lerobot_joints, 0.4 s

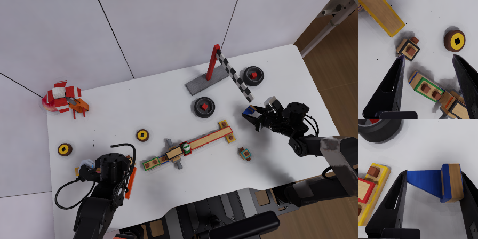R joints -1 98 -22 -45 31 -5, 352 -246 60, 71 51 -49, 47 -86 -21, 50. L joints -22 80 -61 38 18 -70, 273 277 141, 52 8 -85, 69 -62 37, 52. Camera 177 86 823, 27 -7 -96, -26 -97 0
{"right_j1.pos": -0.9, "right_j2.pos": 98.2, "right_j3.pos": -21.9, "right_j4.pos": -44.8, "right_j5.pos": 31.5, "right_j6.pos": -4.7, "right_grip.pos": 54, "left_j1.pos": -22.5, "left_j2.pos": 80.2, "left_j3.pos": -60.7, "left_j4.pos": 38.2, "left_j5.pos": 17.8, "left_j6.pos": -69.5, "left_grip.pos": 56}

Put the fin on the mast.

{"right_j1.pos": -2.2, "right_j2.pos": 87.7, "right_j3.pos": -18.9, "right_j4.pos": -37.4, "right_j5.pos": 40.2, "right_j6.pos": 1.5, "right_grip.pos": 36, "left_j1.pos": -30.8, "left_j2.pos": 76.1, "left_j3.pos": -53.7, "left_j4.pos": 29.2, "left_j5.pos": 22.9, "left_j6.pos": -65.4, "left_grip.pos": 58}
